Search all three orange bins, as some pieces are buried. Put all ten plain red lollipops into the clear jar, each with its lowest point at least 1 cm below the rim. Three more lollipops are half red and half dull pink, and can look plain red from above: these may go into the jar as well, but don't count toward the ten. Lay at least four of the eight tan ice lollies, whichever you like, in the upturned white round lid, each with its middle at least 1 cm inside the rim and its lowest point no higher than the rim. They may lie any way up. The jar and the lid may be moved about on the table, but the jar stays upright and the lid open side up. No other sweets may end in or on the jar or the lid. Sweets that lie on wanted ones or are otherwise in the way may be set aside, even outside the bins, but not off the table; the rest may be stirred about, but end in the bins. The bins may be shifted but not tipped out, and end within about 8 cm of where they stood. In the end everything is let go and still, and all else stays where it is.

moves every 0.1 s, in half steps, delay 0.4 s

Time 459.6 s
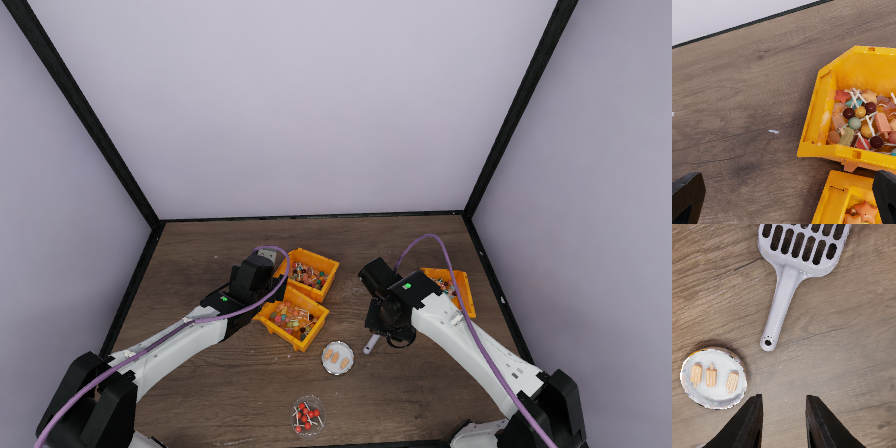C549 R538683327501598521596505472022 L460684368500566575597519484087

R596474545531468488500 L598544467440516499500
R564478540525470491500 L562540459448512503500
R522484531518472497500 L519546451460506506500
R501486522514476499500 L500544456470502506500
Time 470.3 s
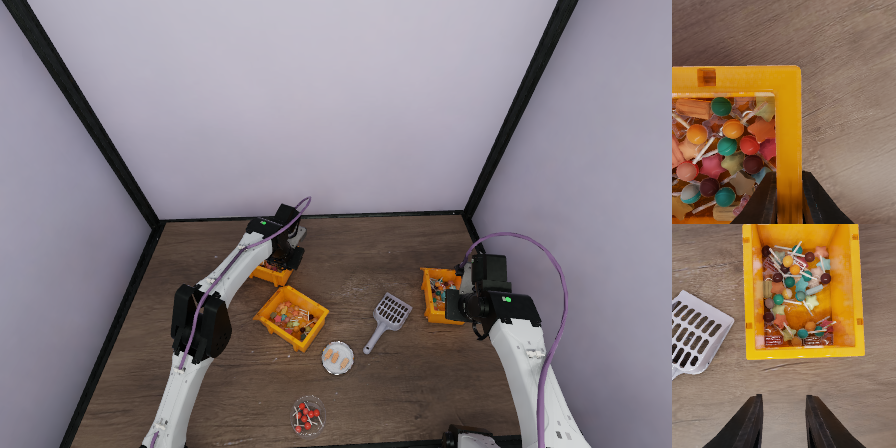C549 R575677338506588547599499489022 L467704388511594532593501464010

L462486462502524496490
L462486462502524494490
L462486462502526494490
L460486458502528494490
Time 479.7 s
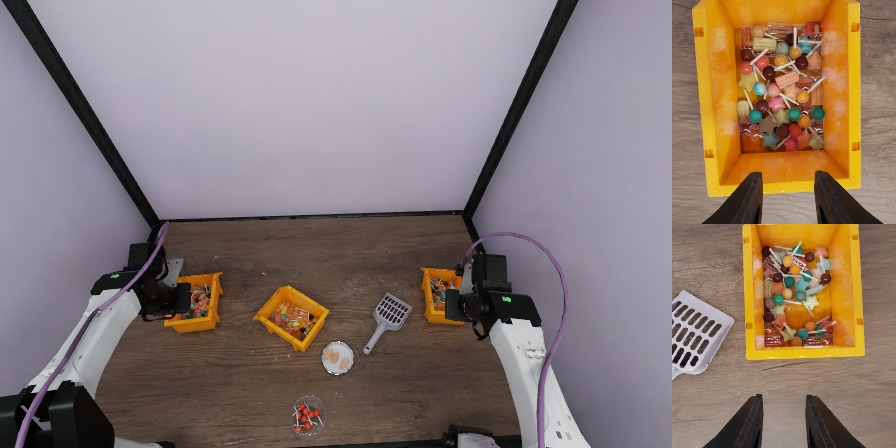C549 R575677338506588547599499489022 L405687344499593537599497511027

L491488524512496509500
L491488524512494507500
L493488522512496507500
L495490518510496507500
L495492516508496506500
L495492516508496506500
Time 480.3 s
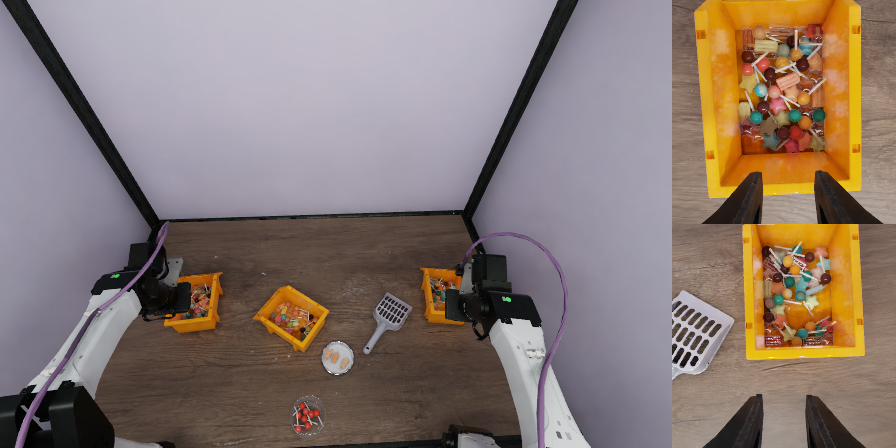C549 R575677338506588547599499489022 L404687345498592538599498512027

L495492514508496504500
L495492514508496504500
L495492514508498504500
L495492514508498504500
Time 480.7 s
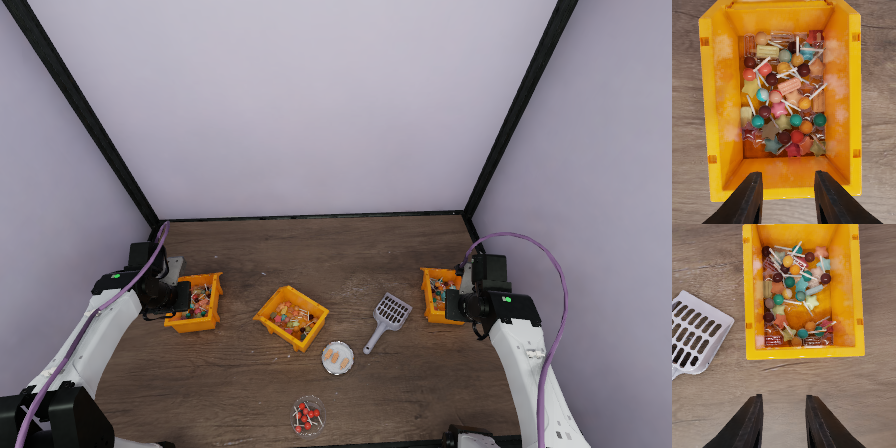C549 R575677338506588547599499489022 L404686345497592539599498512027

L495492514508498504500
L495494514508496504500
L495494520504504508500
L493496524499512510500
L490500538489528515493
L489502549481546523493
L487510561468564528491
L485518557460576532495
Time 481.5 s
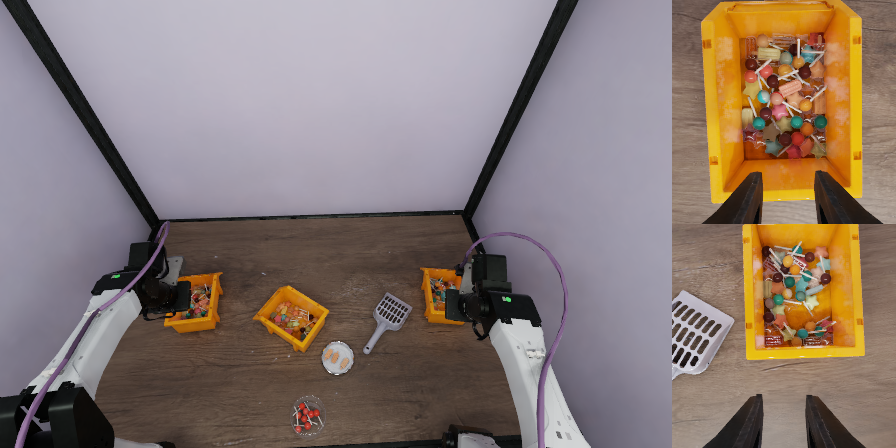C549 R575677338506588547599499489022 L404686345497592540599499512027

L485520553456584532500
L487522547452590529500
L488522537451590525500
L488522533451590521500
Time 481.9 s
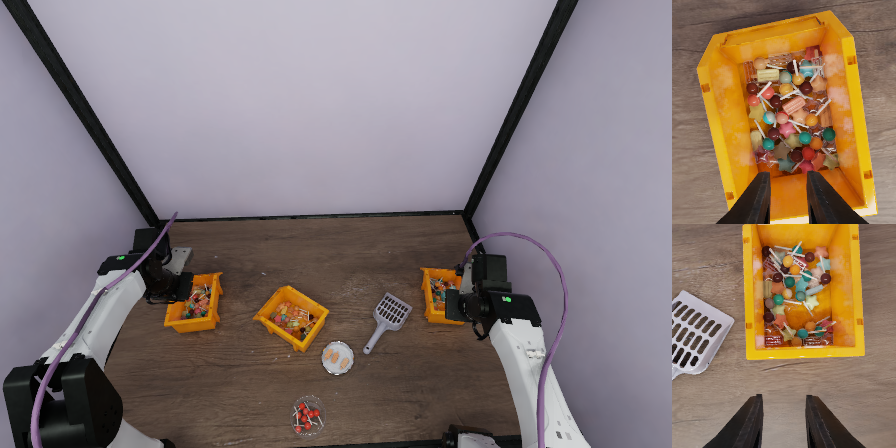C549 R575677338506588547599499489022 L402686355496595532599508489016

L491524518453578517500
L494524504457566514500
L497534486463548510500
L499540478470532506500
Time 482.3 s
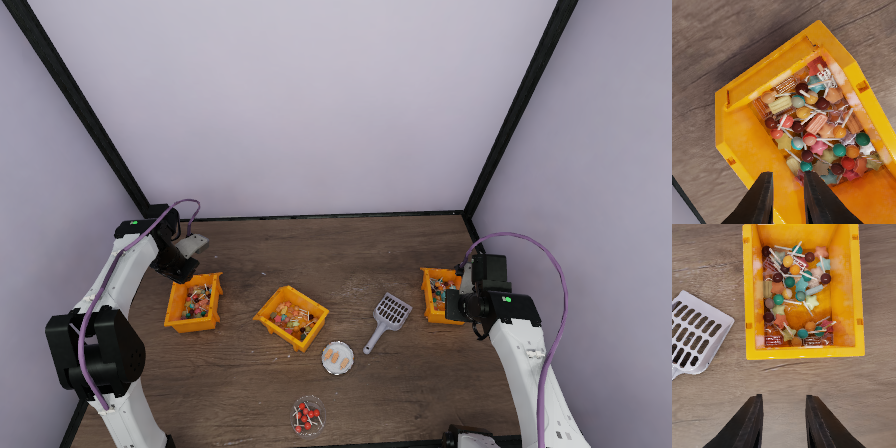C549 R575677338506588547599499489022 L400688366495598517586513450015

L497560476474520503500
L495576482476512503500
L495590484478508501500
L495600488478506501500
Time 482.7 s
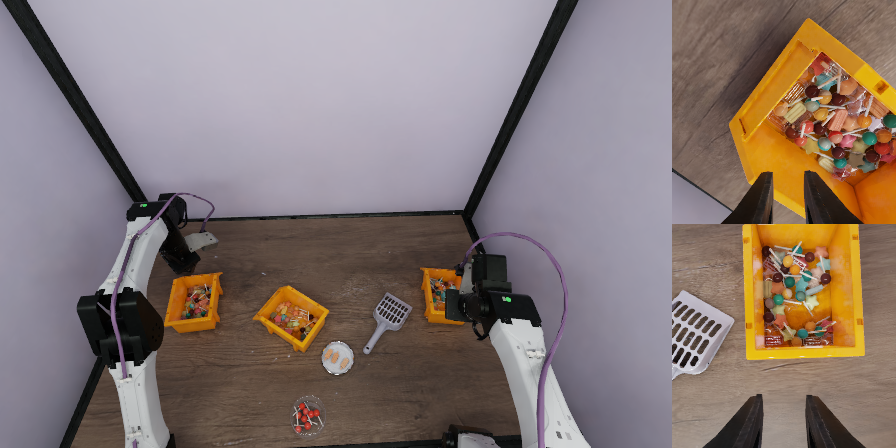C549 R575677338506588547599499489022 L399691369494600506570509429015

L494584496484506501500
L494564502488506501500
L496544502492506502500
L496532498492504502500
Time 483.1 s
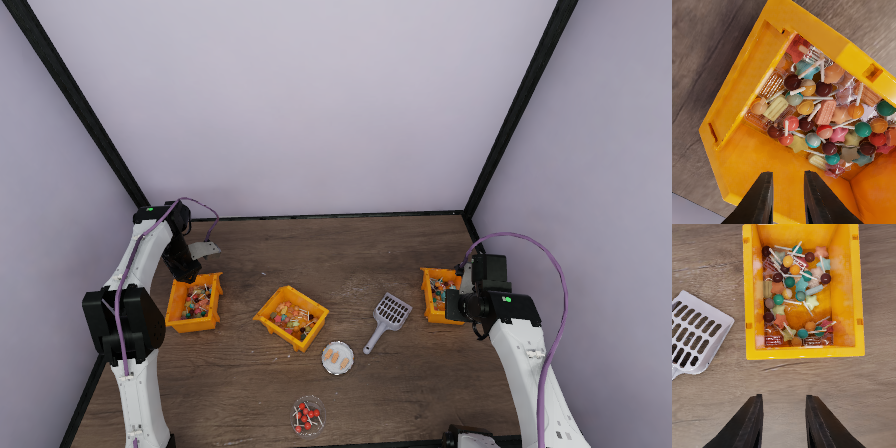C549 R575677338506588547599499489022 L399699366494600498567502426015

L496528496492504502500
L496528494492504502500
L496526494492504502500
L496528494492504502500
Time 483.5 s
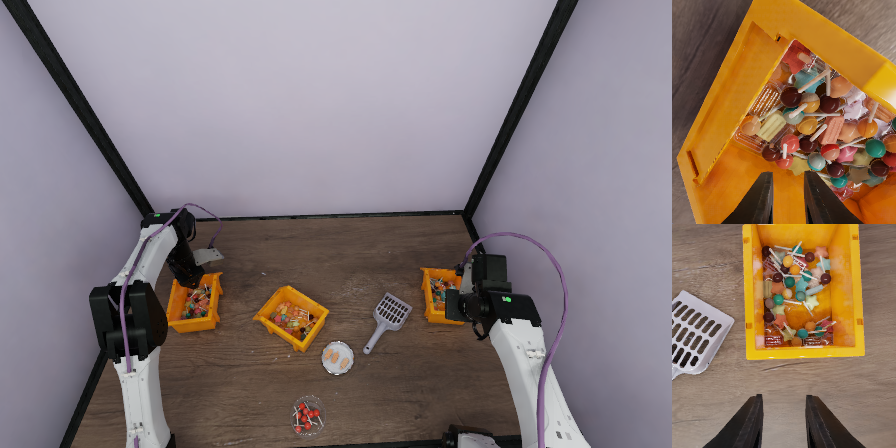C549 R575677338506588547599499489022 L399703366494600496567501425015

L496524494492502502500
L496524494492502502500
L496524494492502502500
L496524492492502502500
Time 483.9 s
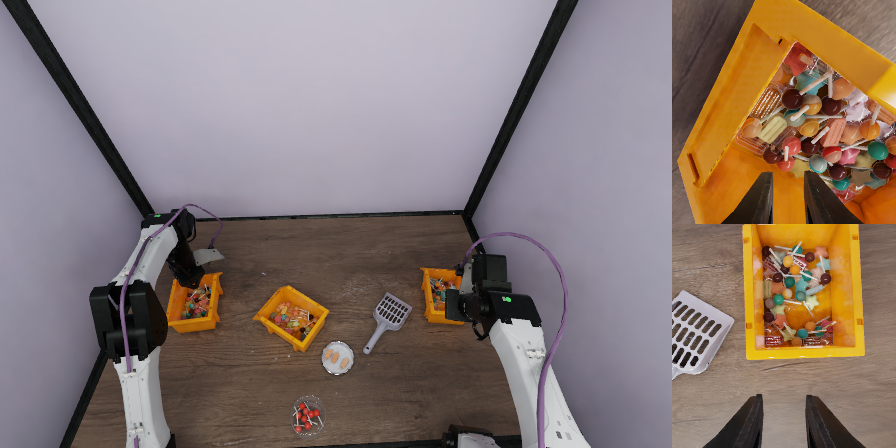C549 R575677338506588547599499489022 L399704367494600496566501425015

L496524492492502502500
L496524492492502502500
L496522494492502502500
L496520494492502502500
L496520494492502502500
L496520494492502502500
L496518494492502502500
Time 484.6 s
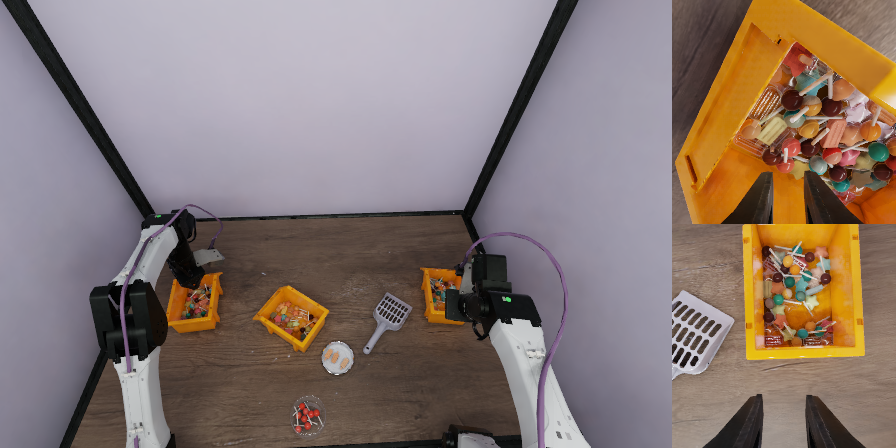C549 R575677338506588547599499489022 L399705366495600496566501425015

L496518494494502502500
L496514496494502502500
L498508496
L498508496
L498508496
L498508496
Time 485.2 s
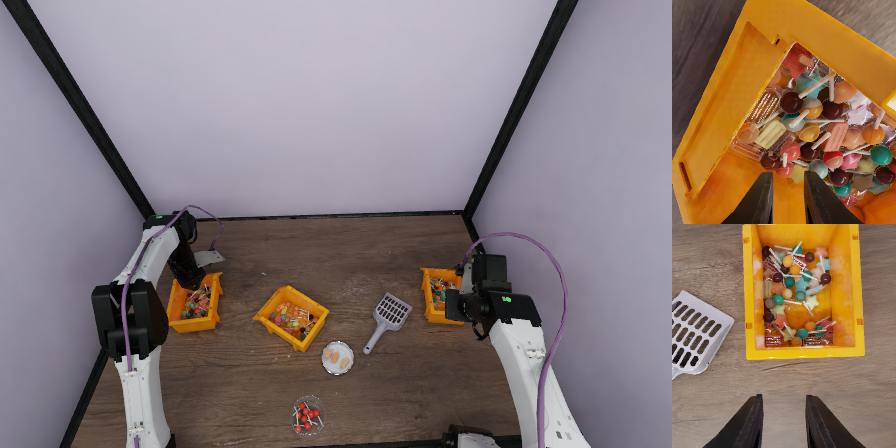C549 R575677338506588547599499489022 L399706366494600495566500425015

L498508496
L498508496
L496514496
L494518498
L492520498
L490524497
L490520497
L492516500
L492510502
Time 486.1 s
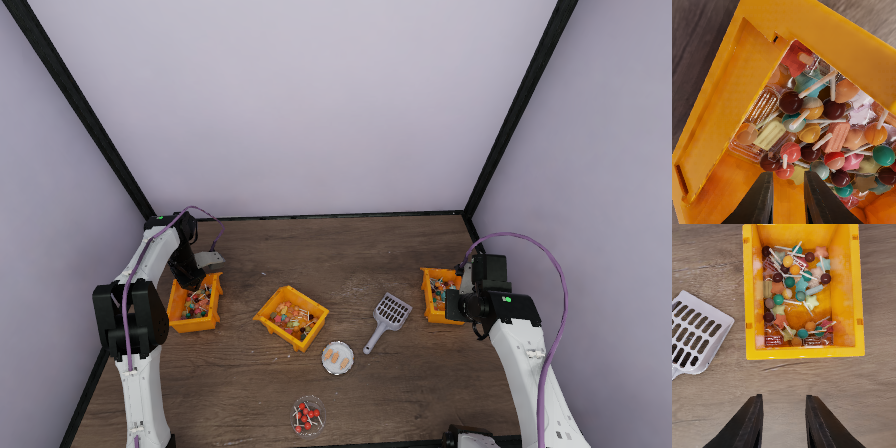C549 R575677338506588547599499489022 L399707366494600494566499425015

L492508502
L492508500
L492508498
L492506500
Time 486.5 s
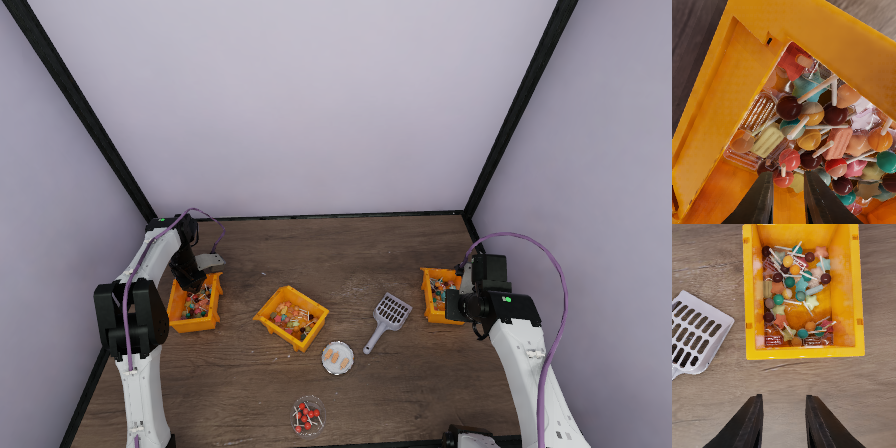C549 R575677338506588547599499489022 L399709366494600493565499424015

L492506498
L492506498
L492506498
L492506498
L492506498
L492506498
L494504500
L496504500
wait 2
L502508500
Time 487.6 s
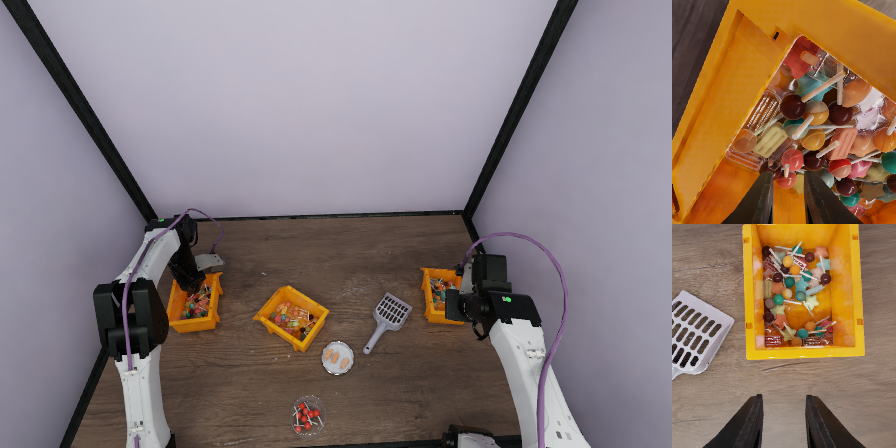C549 R575677338506588547599499489022 L398709366494600493566499425015

L502516500
L502522500
L502524502
L502518504500502500500
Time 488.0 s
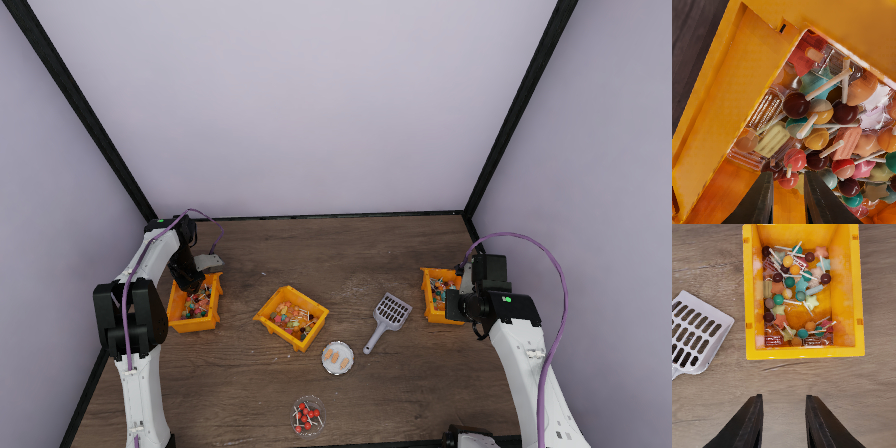C549 R575677338506588547599499489022 L397710366494600493566499425015

L502514504
L502508504
L502508504
L502508504
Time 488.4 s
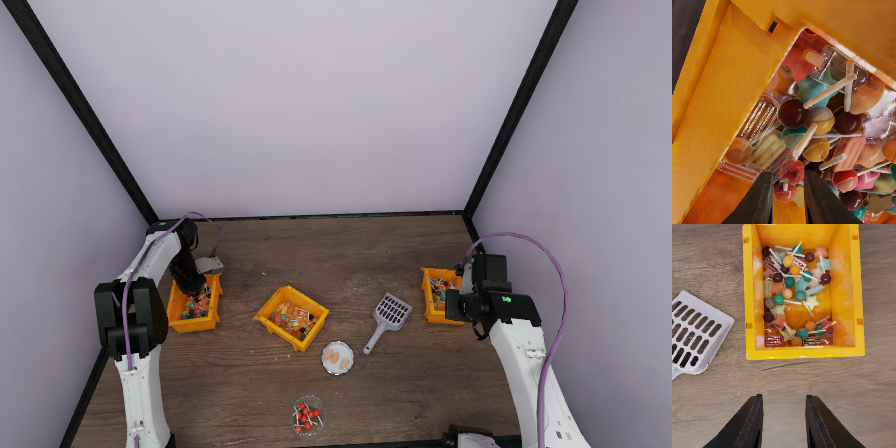C549 R575677338506588547599499489022 L397713365494599492566498425015

L502508504
L502508504
L502508504
L502508502
L502508502
L502508500
L502508500
L502508500
L502508500
L502508500
L502508500498500500495
L502508500498500500495
L502506500498500500495
L504506498498500498495
L504506498498500498495
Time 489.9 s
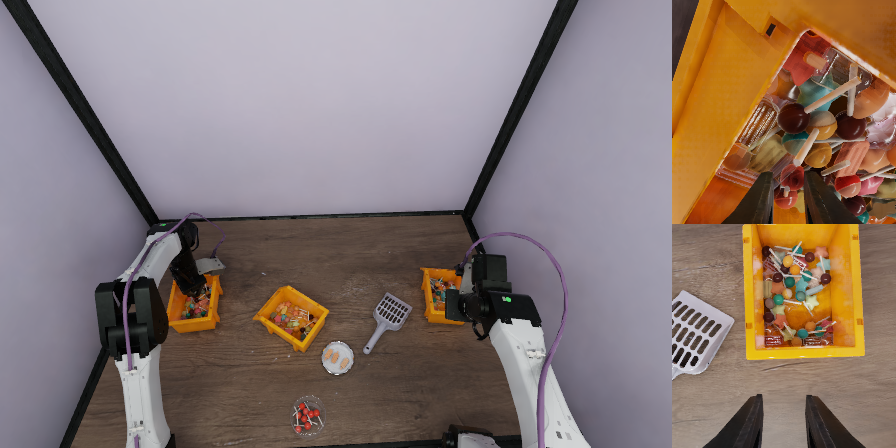C549 R575677338506588547599499489022 L397713365493599492565498424014

L504508498496500498495
L504508498
L504508498
L504508500
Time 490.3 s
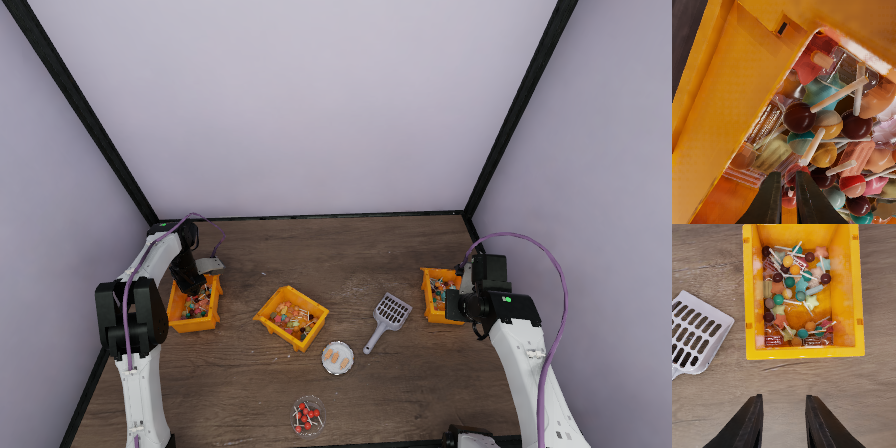C549 R575677338506588547599499489022 L397713365493599493565499424003

L504506500
L504508500
L504506500
L504506500
L504508500
L504508500
L504506500
L504508500
L504506500
L504498500
L502490500500500500500
L502466500
L502444502
L506408504508500500500
L508376504514500501500
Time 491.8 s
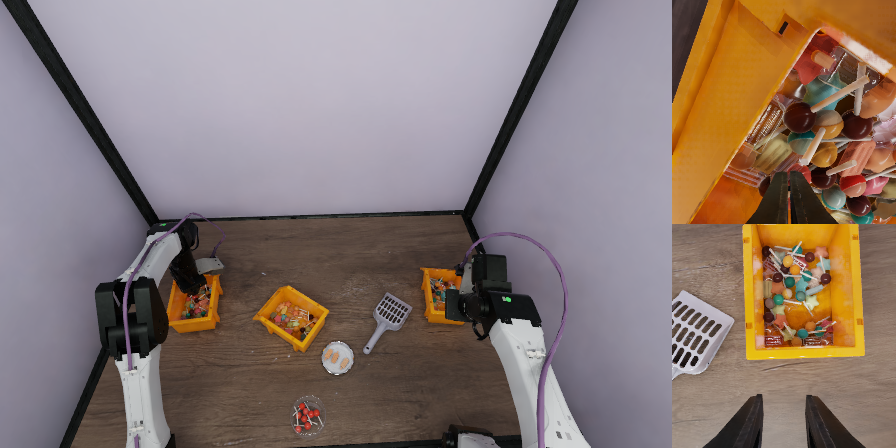C549 R575677338506588547599499489022 L397713365493599492565499424001

L510362503518500501500
L512348501522500501500
L516358493522502501500
L523374485520502501500
